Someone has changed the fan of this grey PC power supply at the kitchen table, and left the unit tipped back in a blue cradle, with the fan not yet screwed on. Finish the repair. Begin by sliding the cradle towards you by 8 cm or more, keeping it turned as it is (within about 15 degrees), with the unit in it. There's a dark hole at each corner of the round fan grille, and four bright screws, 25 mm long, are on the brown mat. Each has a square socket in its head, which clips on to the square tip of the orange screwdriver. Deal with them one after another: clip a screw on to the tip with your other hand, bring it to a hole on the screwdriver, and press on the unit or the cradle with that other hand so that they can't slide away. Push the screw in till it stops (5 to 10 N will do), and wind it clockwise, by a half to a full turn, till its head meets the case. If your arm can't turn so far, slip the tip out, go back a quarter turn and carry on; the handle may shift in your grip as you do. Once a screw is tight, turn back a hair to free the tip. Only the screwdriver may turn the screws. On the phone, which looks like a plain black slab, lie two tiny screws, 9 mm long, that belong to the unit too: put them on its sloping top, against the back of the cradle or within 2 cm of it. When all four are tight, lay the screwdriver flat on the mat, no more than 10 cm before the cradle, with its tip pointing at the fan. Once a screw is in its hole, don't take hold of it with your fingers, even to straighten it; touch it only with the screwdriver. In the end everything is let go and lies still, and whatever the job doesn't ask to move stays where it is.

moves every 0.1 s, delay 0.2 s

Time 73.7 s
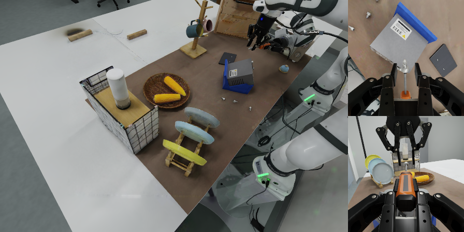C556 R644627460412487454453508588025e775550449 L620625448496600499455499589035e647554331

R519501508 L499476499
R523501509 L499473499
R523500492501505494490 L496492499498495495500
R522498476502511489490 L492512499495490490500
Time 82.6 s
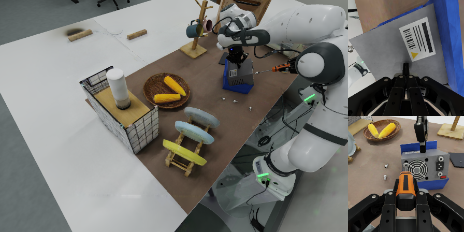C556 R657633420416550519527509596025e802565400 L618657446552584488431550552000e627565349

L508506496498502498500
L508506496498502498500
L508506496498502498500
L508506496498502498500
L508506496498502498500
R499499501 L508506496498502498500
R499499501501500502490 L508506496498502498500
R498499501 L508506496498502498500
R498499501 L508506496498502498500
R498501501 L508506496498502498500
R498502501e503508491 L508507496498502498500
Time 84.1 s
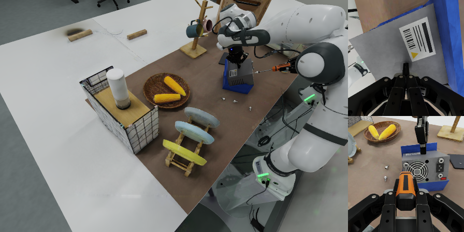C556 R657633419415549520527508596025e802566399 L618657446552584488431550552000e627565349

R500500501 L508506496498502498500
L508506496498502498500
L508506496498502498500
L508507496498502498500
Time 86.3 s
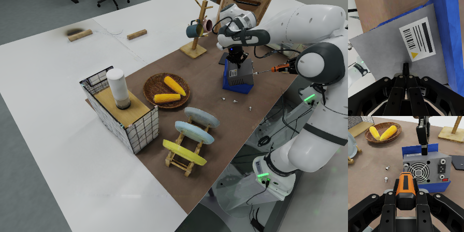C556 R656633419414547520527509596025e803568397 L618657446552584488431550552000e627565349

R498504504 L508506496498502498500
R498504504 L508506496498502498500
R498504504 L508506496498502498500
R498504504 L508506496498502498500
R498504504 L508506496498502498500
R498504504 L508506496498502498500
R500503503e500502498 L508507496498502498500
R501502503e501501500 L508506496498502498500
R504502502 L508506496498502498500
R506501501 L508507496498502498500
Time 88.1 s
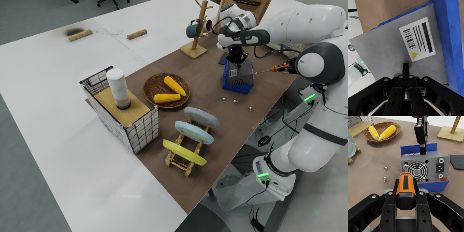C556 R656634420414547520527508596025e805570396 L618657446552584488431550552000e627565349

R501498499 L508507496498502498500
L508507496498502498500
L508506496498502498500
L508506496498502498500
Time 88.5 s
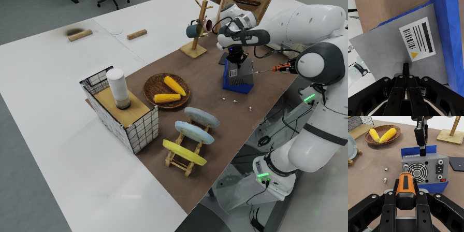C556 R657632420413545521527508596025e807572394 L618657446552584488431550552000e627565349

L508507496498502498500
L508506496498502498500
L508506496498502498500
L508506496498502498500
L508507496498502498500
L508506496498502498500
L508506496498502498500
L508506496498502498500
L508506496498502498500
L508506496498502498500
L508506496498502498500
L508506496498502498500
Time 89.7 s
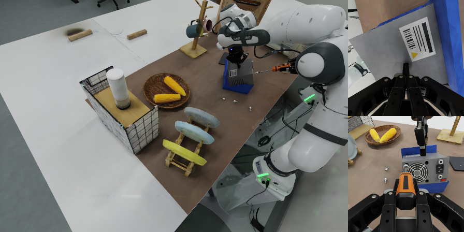C556 R657633420413545520527508596025e807572394 L618657446552584488431550552000e627565349

L508506496498502498500
L508506496498502498500
L508506496498502498500
L508506496498502498500
L508506496498502498500
R499498500 L508506496498502498500
R498498501 L508507496498502498500
R498498501 L508506496498502498500
R498499501 L508506496498502498500
R497499502 L508507496498502498500
R497500502 L508506496498502498500
R497500502 L508506496498502498500
R497500502 L508506496498502498500
R497501501 L508506496498502498500
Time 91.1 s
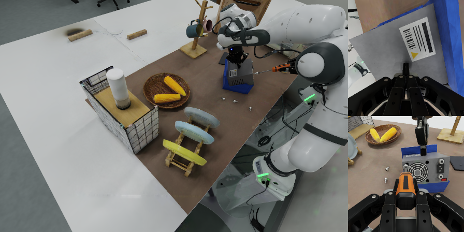C556 R657633420413545520527509596025e807571394 L618657446552584488431550552000e627565349

R497501500 L508506496498502498500
R498501500 L508506496498502498500
L508506496498502498500
L508507496498502498500
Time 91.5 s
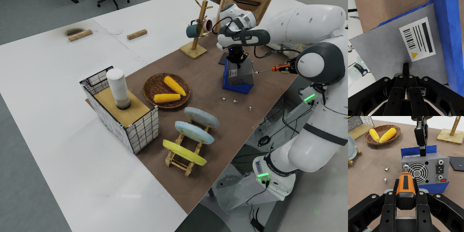C556 R656633420413545520527509596025e806571394 L618657446552584488431550552000e627565349

L508506496498502498500
L508506496498502498500
L508507496498502498500
L508506496498502498500
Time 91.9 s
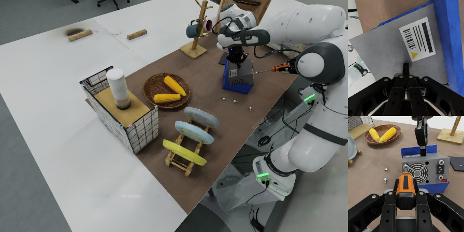C556 R656633420413546520527508596025e806572394 L618657446552584488431550552000e627565349

L508506496498502498500
L508506496498502498500
L508506496498502498500
L508507496498502498500
L508507496498502498500
L508506496498502498500
R499499500 L508506496498502498500
L508506496498502498500
L508506496498502498500
R499500501 L508506496498502498500
L508506496498502498500
R499501500 L508507496498502498500
R499501500 L508506496498502498500
R499501500 L508506496498502498500
R499500500 L508507496498502498500
R499500500 L508507496498502498500
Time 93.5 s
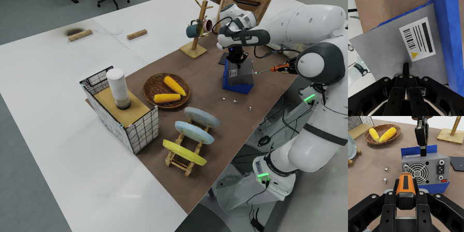C556 R656634420413546520527508596025e805572393 L618657446552584488431550552000e627565349

L508506496498502498500
L508506496498502498500
L508506496498502498500
L508507496498502498500
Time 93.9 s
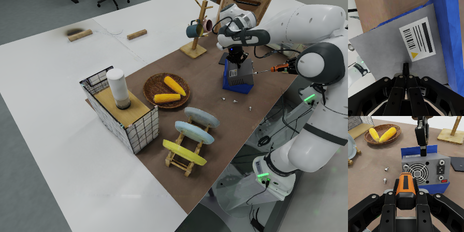C556 R655634420413546520527508596025e805572393 L618657446552584488431550552000e627565349

L508506496498502498500
L508506496498502498500
L508507496498502498500
L508506496498502498500
L508507496498502498500
L508506496498502498500
L508507496498502498500
L508506496498502498500
L508506496498502498500
R498501500 L508506496498502498500
R497502501500500501490 L508506496498502498500
R496503501501500502490e502516484 L508506496498502498500
R495503501501500503490 L508506496498502498500
R497502500501500501490 L508506496498502498500
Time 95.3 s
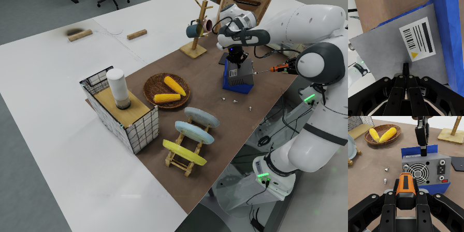C556 R654634420413545520527509596025e805574391 L618657446552584488431550552000e627565349

R498501499500499498490 L508506496498502498500
R499501499499499496490 L508506496498502498500
R499501499498498494490 L508506496498502498500
R499502499498498493490 L508506496498502498500
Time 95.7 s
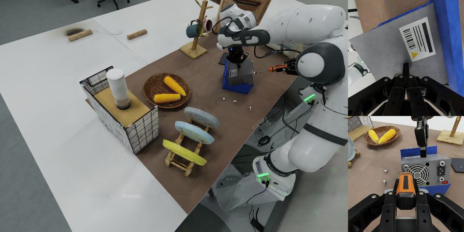C556 R654635420413544521527508596025e805575389 L618657446552584488431550552000e627565349

R500502499497499492490 L508506496498502498500
R500504499497499492490 L508506496498502498500
R500506499498499493490 L508507496498502498500
R500508499498498494490 L508507496498502498500
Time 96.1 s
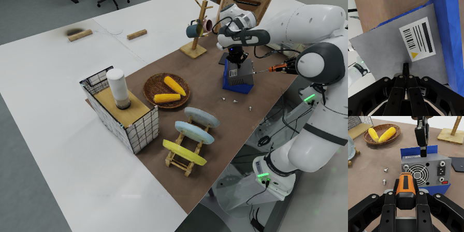C556 R653634421414547520527509596025e803571393 L618657446552584488431550552000e627565349

R500508499499498495490 L508506496498502498500
R501509498500497495490 L508506496498502498500
R501509498501497495490 L508507496498502498500
R501509498501497495490 L508506496498502498500
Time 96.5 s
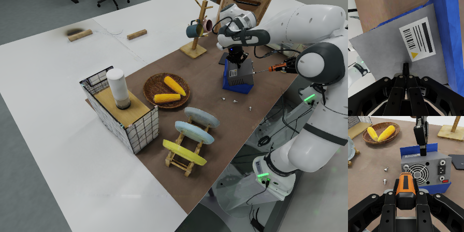C556 R653634421415548520528510595025e801568396 L618657446552584488431550552000e627565349

R501509498501497495490 L508506496498502498500
R501509498501497495490 L508506496498502498500
R501509498500497495490 L508507496498502498500
R501509499499498496490 L508506496498502498500
R501508499498499497490 L508506496498502498500
R500507499 L508506496498502498500
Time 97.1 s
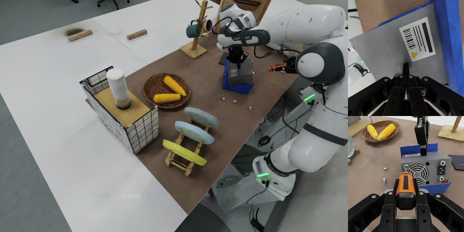C556 R653634421416550519527508596025e800566398 L618657446552584488431550552000e627565349

R500506499 L508506496498502498500
R499506499 L508506496498502498500
R499505499 L508506496498502498500
R499505499 L508506496498502498500
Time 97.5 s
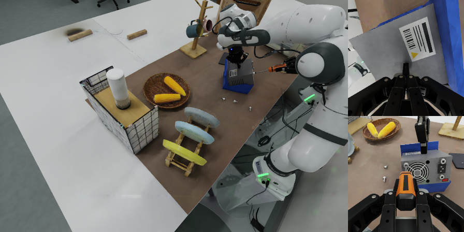C556 R653635421416551519527508596025e800566399 L618657446552584488431550552000e627565349

R499505499 L508506496498502498500
R499505499 L508506496498502498500
R499505499 L508506496498502498500
R499505499 L508506496498502498500
R499505499 L508506496498502498500
R499505499 L508506496498502498500
R499505499 L508507496498502498500
R500503499500499501490 L508506496498502498500
R500500498501500504490 L508506496498502498500
R501500498515490501490 L508506496498502498500
R501500499529481498490 L508506496498502498500
R501500499541474495490 L508506496498502498500
R501500499546471493490 L508507496498502498500
R501500499549470493490 L508507496498502498500
R501500499549469492490e532558456 L508506496498502498500
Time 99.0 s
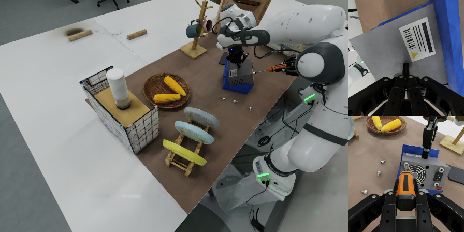C556 R654635421415550518506475597025e803569396 L618657446552584488431550552000e627565349

R501499499550469492490 L508506496498502498500
R501499499550469492490 L508507496498502498500
R501499500551469492490 L508506496498502498500
R501499500551470492490 L508507496498502498500
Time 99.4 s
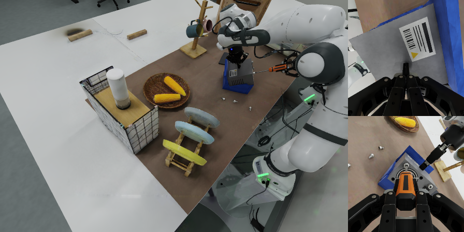C556 R654635421415550515473434570025e809578389 L618657446552584488431550552000e627565349

R500500501537479495490 L508506496498502498500
R499501502522489498490 L508506496498502498500
R498502504511496500490 L508506496498502498500
R497502505506499500490 L508506496498502498500
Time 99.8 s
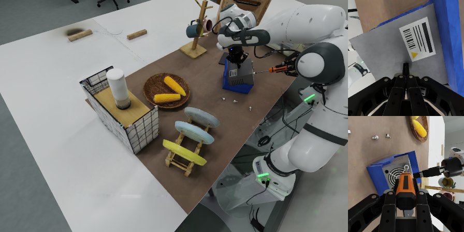C556 R654635420415551513455416531025e813587383 L618657446552584488431550552000e627565349

R497501505503500501490 L508506496498502498500
R497501506 L508507496498502498500
R497502506483513504490 L508507496498502498500
R497502506464525508490 L508506496498502498500
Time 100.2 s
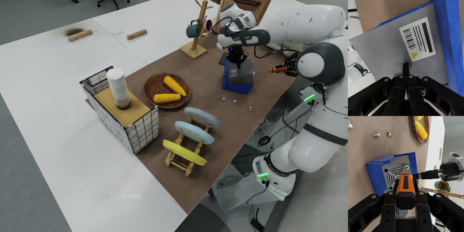C556 R654635419415551513453415526025e813589382 L618657446552584488431550552000e627565349

R497502505448535510490 L508506496498502498500
R497503504441540511490 L508506496498502498500
R497504504437541512490e478460522 L508506496498502498500
R498505504435541512490e474454529 L508507496498502498500
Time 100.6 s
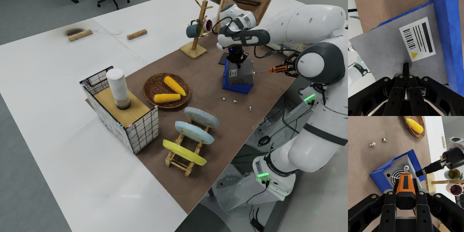C556 R653634420414549515472431567025e812585384 L618657446552584488431550552000e627565349

R499506503436540511490 L508507496498502498500
R499507502438537510490 L508506496498502498500
R499507500439536509490e474465528 L508506496498502498500
R499508499439535509490 L508507496498502498500
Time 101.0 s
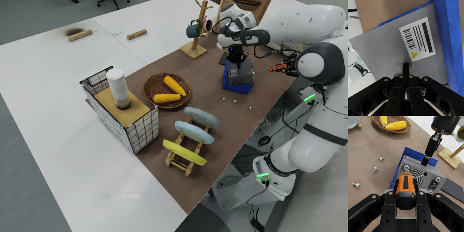C556 R653634421414548518511482598025e806574391 L618657446552584488431550552000e627565349

R499508497440534509490 L508506496498502498500
R498508496440533509490 L508506496498502498500
R497506495441533510490 L508506496498502498500
R496505495441533510490 L508507496498502498500
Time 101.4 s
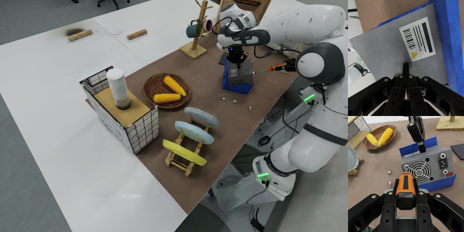C556 R653634422415549520542539582025e801567397 L618657446552584488431550552000e627565349

R495503495442533511490 L508506496498502498500
R494501496442533511490 L508506496498502498500
R494500499442534512490 L508506496498502498500
R494499500443535512490 L508506496498502498500
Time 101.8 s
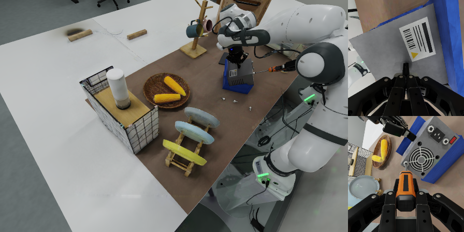C556 R653636420416552518555578532025e798564400 L618657446552584488431550552000e627565349

R494499501443535512490 L508506496498502498500
R494499502443535512490 L508506496498502498500
R495499502452530510490 L508506496498502498500
R496500502461525508490 L508506496498502498500
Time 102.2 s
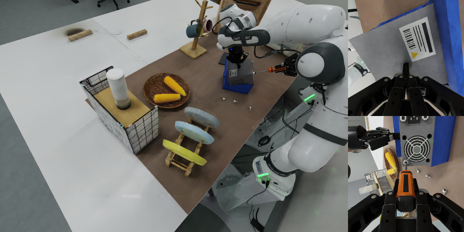C556 R653635420416552517545583468025e797563401 L618657446552584488431550552000e627565349

R496501502468521507490 L508506496498502498500
R496501501471519506490 L508507496498502498500
R497502501479514505490 L508506496498502498500
R497502501486509503490 L508506496498502498500
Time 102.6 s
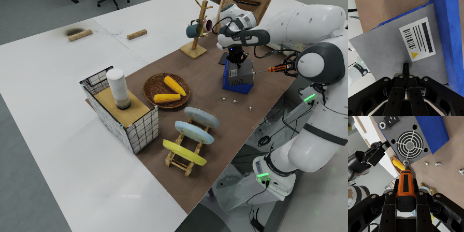C556 R652635420416552517529568433025e796563401 L618657446552584488431550552000e627565349

R497502501491506502490 L508506496498502498500
R497502501493505502490 L508506496498502498500
R497502501494504502490 L508506496498502498500
R497502501495504502490 L508506496498502498500
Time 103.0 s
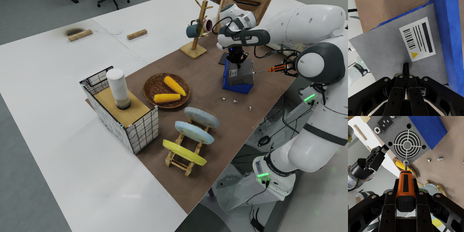C556 R652635420416552517525565428025e796563402 L618657446552584488431550552000e627565349

R497502501495504502490 L508506496498502498500
R497502501495504502490 L508506496498502498500
R497502501495504502490 L508506496498502498500
R497502501495504502490 L508506496498502498500
R497502501495504502490 L508507496498502498500
R497502501495504502490 L508506496498502498500
R497502501495503502490 L508506496498502498500
R497502501496503502490 L508506496498502498500
R497502501496503502490 L508506496498502498500
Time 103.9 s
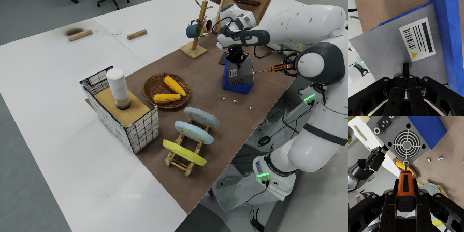C556 R652635420416552517525564428025e796563402 L618657446552584488431550552000e627565349

R497502501496503502490 L508506496498502498500
R497502501496503502490 L508506496498502498500
R497502501496503502490 L508506496498502498500
R499501500502499500490 L508506496498502498500
R500501500509495499490 L508507496498502498500
R500501500514491498490 L508506496498502498500
R501501500516489498490 L508506496498502498500
R501501500518488498490 L508506496498502498500
R501501499520487498490e508505494 L508507496498502498500
R501501499521486498490 L508506496498502498500
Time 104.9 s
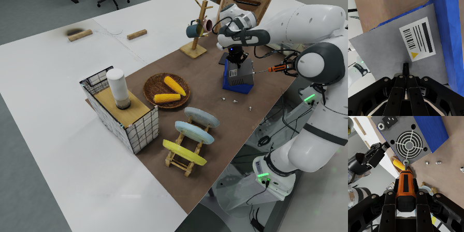C556 R652635420416552516534573441025e796562402 L618657446552584488431550552000e627565349

R501501499522486497490 L508506496498502498500
R501501499522486497490 L508506496498502498500
R501501499522485497490 L508506496498502498500
R500501499521486497490 L508507496498502498500
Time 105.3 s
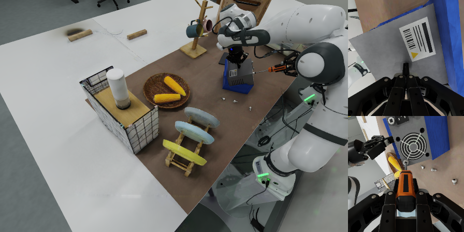C556 R653635420417553516545582465025e796562403 L618657446552584488431550552000e627565349

R500501499520487497490 L508506496498502498500
R500501499514491499490 L508506496498502498500
R500501499508495500490 L508506496498502498500
R500500500503497501490 L508507496498502498500
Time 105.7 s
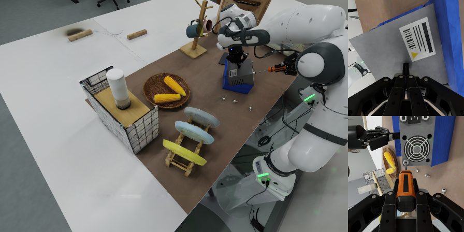C556 R653635420417553516552585488025e797562404 L618657446552584488431550552000e627565349

L508507496498502498500
R499500500494503502490 L508506496498502498500
R499501500487508504490 L508507496498502498500
R499501500481512506490e505507490 L508507496498502498500
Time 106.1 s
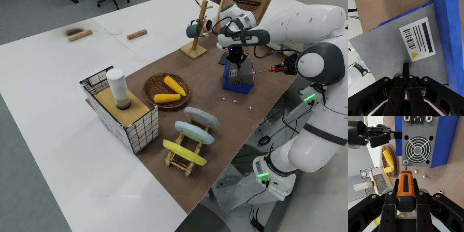C556 R653635420417553516553585491025e797562404 L618657446552584488431550552000e627565349

R499500500477515507490 L508506496498502498500
R498500501475516507490 L508506496498502498500
R498500501474516507490 L508507496498502498500
R499500501474517507490 L508507496498502498500
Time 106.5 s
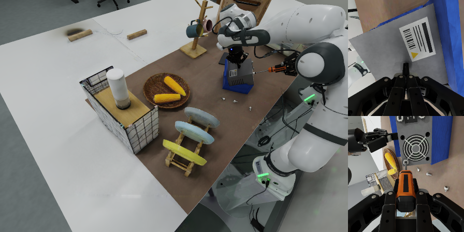C556 R653635420417553516547583471025e797562403 L618657446552584488431550552000e627565349

R499500501474517508490e505509488 L508506496498502498500
R499501501474517508490 L508506496498502498500
R499501501474517508490 L508506496498502498500
R499501501475517508490 L508507496498502498500
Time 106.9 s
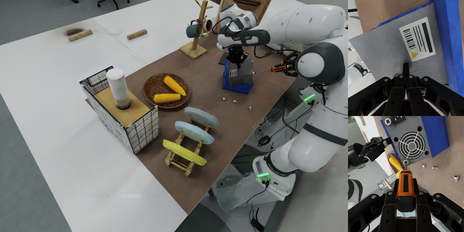C556 R653635420416552516536574444025e796562403 L618657446552584488431550552000e627565349

R499501501476516507490 L508506496498502498500
R499500500482512506490 L508506496498502498500
R498500500488508505490 L508506496498502498500
R498500500492506504490 L508506496498502498500
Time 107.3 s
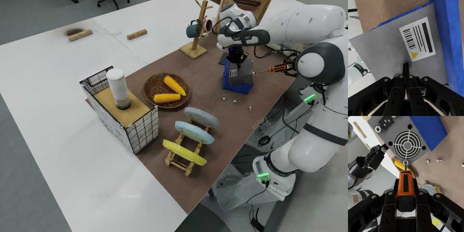C556 R653635421416552516525564428025e797563402 L618657446552584488431550552000e627565349

R498500500494504503490 L508506496498502498500
R498500500495504503490 L508506496498502498500
R498500500495504503490e505508490 L508506496498502498500
R498500500496503503490 L508507496498502498500
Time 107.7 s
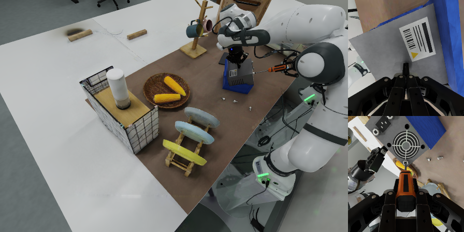C556 R653635421416552516523562425025e797563401 L618657446552584488431550552000e627565349

L508506496498502498500
L508506496498502498500
L508507496498502498500
L508506496498502498500
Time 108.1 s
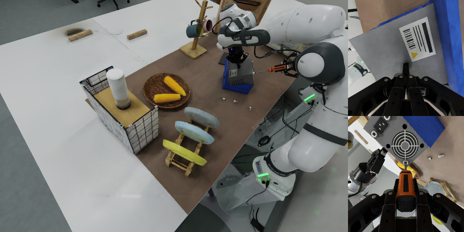C556 R653635420416551517520559422025e797564400 L618657446552584488431550552000e627565349

L508506496498502498500
R498499501 L508506496498502498500
R498499501 L508507496498502498500
R498499501 L508506496498502498500
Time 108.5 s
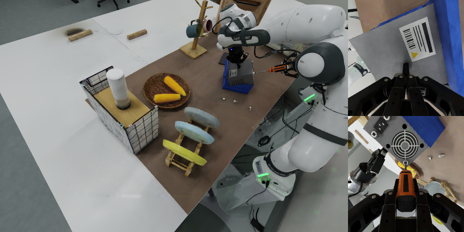C556 R653635420415551517520560422025e797564400 L618657446552584488431550552000e627565349

R498499501 L508506496498502498500
R498499501495503502490 L508507496498502498500
R498499501490506503490 L508506496498502498500
R498499501486509504490 L508506496498502498500
R498499501483511504490 L508506496498502498500
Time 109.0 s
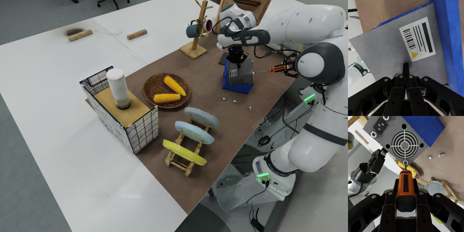C556 R653635420415551517518557420025e797565399 L618657446552584488431550552000e627565349

R498499501481512505490 L508507496498502498500
R498499501481512505490 L508506496498502498500
R498499501486509503490 L508506496498502498500
R498498501491506502490 L508507496498502498500
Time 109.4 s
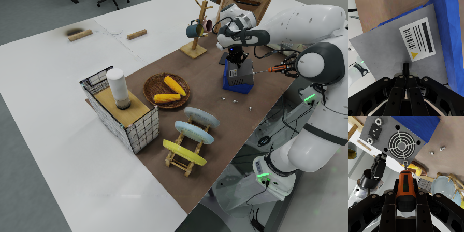C556 R653635420415550518506543410025e798565398 L618657446552584488431550552000e627565349

R498498501495503501490 L508506496498502498500
R498498501496502500490 L508506496498502498500
R498498501497502500490 L508506496498502498500
R498498501e499499501 L508506496498502498500
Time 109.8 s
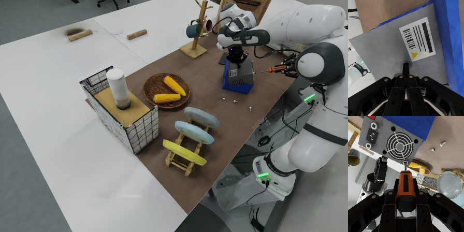C556 R653635420415549518502538408025e798566398 L618657446552584488431550552000e627565349

R498498501 L508506496498502498500
R498498501 L508506496498502498500
R498499501 L508506496498502498500
R499499501 L508506496498502498500
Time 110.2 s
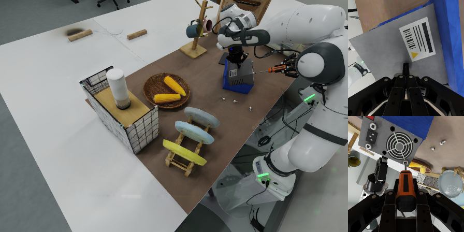C556 R653635420415549518501536407025e798566398 L618657446552584488431550552000e627565349

R499499501 L508506496498502498500
R499499501 L508507496498502498500
L508507496498502498500
L508506496498502498500
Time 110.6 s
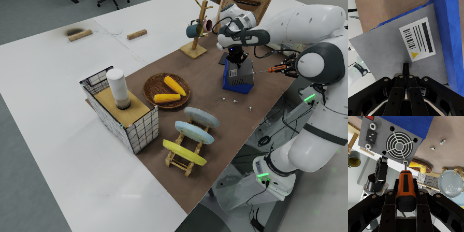C556 R653635420415549518501536407025e798566398 L618657446552584488431550552000e627565349

L508506496498502498500
L508506496498502498500
L508506496498502498500
L508506496498502498500
L508506496498502498500
R499500502500501498490 L508506496498502498500
R499500502485510500490 L508506496498502498500
R499500502471519503490 L508506496498502498500
R499500502459526506490 L508506496498502498500
R499501502454529507490 L508506496498502498500
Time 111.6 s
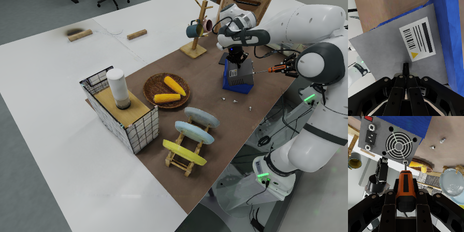C556 R652635420415550519494526404025e797565398 L618657446552584488431550552000e627565349

R500501502451530508490 L508506496498502498500
R500502502450531509490 L508506496498502498500
R500502501457526507490 L508506496498502498500
R500502500465521505490 L508506496498502498500
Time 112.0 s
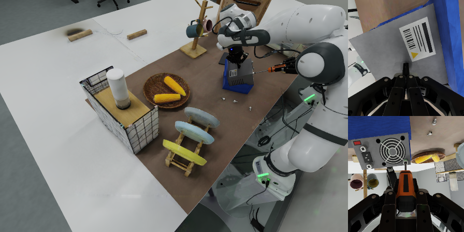C556 R652635421416550520466478409025e796565399 L618657446552584488431550552000e627565349

R500502500471517504490 L508506496498502498500
R500502499473516504490 L508506496498502498500
R501502499481511502490 L508506496498502498500
R500502498488507500490 L508506496498502498500
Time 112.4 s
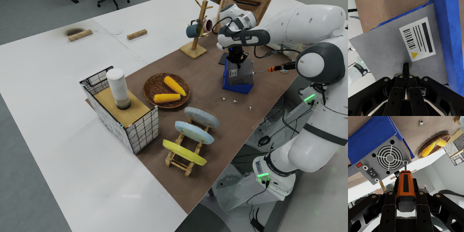C556 R652635422416551520452449429025e796564399 L618657446552584488431550552000e627565349

R500502498494503499490 L508506496498502498500
R500502498496502499490 L508506496498502498500
R500502498497501499490 L508506496498502498500
R500502498497501499490 L508507496498502498500
